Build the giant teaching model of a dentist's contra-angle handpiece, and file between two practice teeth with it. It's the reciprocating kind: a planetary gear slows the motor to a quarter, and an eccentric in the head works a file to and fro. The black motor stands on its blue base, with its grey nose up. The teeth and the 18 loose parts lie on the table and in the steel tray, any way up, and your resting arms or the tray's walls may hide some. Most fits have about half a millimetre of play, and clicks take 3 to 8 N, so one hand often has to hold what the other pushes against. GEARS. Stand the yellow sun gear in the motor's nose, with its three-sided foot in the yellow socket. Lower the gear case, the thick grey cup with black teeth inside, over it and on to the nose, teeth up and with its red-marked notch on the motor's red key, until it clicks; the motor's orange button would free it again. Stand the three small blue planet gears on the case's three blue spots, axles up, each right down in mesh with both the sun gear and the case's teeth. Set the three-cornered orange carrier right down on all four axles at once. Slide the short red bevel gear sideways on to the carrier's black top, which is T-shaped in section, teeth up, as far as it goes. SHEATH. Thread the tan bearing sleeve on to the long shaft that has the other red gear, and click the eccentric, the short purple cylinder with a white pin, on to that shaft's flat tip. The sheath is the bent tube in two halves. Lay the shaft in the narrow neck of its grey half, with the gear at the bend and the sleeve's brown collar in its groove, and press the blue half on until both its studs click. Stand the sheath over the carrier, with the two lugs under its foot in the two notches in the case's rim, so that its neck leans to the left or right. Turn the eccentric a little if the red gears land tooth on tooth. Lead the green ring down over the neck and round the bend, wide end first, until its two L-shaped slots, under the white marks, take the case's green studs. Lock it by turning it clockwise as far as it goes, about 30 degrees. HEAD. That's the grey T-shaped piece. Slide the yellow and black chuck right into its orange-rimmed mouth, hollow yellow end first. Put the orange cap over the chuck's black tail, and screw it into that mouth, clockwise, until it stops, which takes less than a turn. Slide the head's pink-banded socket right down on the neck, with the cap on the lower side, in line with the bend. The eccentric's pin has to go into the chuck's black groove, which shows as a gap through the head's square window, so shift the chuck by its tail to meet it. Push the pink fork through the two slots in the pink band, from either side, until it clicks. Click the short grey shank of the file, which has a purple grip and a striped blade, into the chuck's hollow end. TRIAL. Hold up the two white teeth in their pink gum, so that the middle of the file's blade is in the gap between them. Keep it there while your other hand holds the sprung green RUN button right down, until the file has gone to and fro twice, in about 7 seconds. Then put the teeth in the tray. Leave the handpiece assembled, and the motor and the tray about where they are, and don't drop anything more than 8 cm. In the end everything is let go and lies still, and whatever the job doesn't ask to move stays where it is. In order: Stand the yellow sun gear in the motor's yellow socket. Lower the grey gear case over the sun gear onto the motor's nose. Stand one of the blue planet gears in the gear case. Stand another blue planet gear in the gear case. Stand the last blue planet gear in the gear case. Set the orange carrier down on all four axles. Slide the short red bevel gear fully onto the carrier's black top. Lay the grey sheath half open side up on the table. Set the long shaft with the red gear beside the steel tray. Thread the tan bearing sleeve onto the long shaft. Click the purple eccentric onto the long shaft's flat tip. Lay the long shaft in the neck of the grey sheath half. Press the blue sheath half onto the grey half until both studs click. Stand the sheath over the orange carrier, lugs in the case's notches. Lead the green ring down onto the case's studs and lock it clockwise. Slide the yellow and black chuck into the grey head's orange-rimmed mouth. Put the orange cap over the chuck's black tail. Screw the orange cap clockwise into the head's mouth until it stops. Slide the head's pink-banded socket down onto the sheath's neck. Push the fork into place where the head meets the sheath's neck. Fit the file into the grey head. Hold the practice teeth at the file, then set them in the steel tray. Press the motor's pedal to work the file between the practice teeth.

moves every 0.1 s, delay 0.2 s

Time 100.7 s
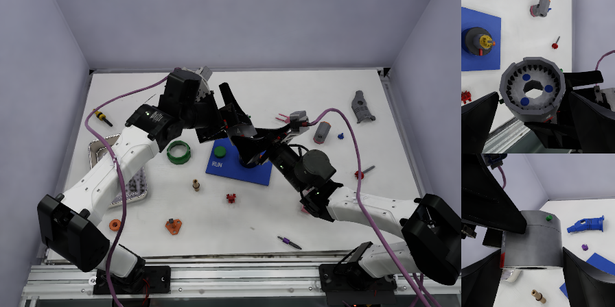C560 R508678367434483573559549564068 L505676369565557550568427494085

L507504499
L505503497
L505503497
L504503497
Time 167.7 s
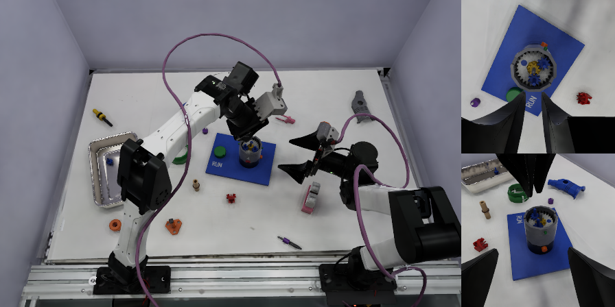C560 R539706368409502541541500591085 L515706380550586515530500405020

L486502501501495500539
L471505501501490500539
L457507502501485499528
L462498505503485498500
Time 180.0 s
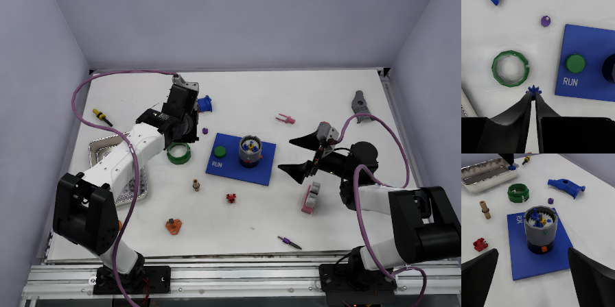C560 R539706368409502541541500591085 L472707383507578563600498492006

L530488502501503501495
L528489502501502500495
L528489502501501501495
L537487504501502501495
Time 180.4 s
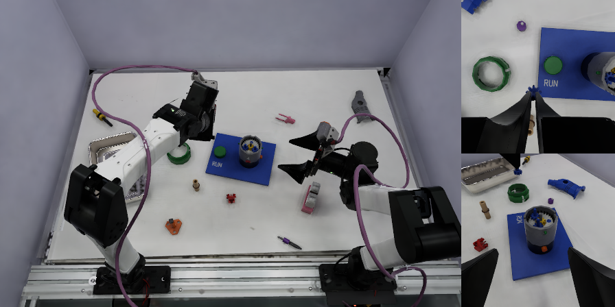C560 R539706368409502541541500591085 L483705384510578562599498486006

L530489503
L529490502500501500495
L527491502500500501495
L536489503501501501495
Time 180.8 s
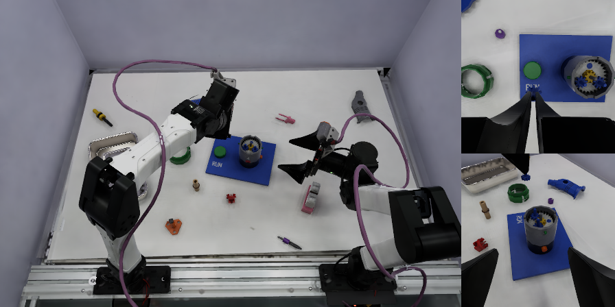C560 R539706368409502541541500591085 L494704385513577562598499481006

L529491501
L528493500
L525494501501499501495
L528492504
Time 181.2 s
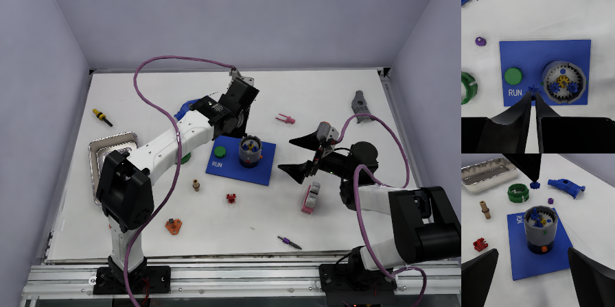C560 R539706368409502541541500591085 L506703385515577562597499478006

L522494501
L516499501
L509501503501497501495
L508503504502496501495
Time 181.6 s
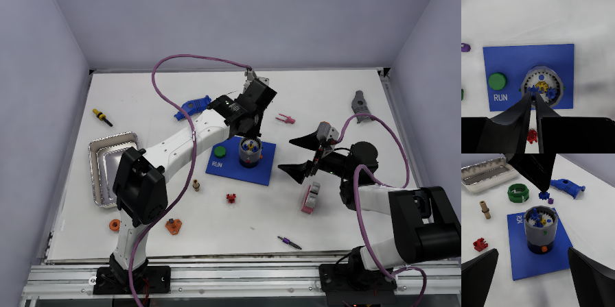C560 R539706368409502541541500591085 L515704386516577562597499476006

L505500503502497501495
L503499504502498500495
L501497506502498499495
L499498507503498499495
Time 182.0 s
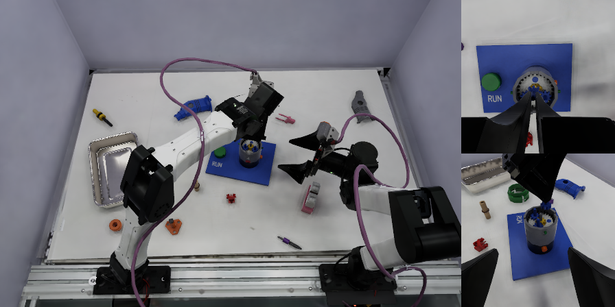C560 R539706368409502541541500591085 L518707385514578561597501477006

L499501508503497499495
L498504508502497499495
L496508506
L495508505
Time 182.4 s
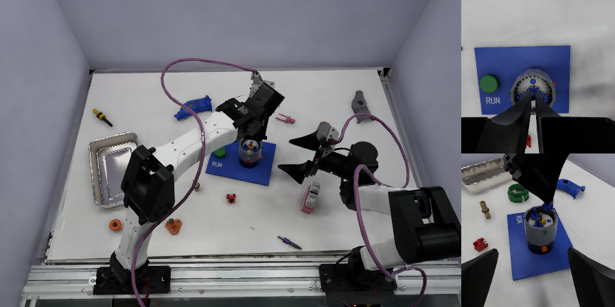C560 R539706368409502541541500591085 L519707386514577562597500478006

L495507505
L495503505
L495503505
L495503505
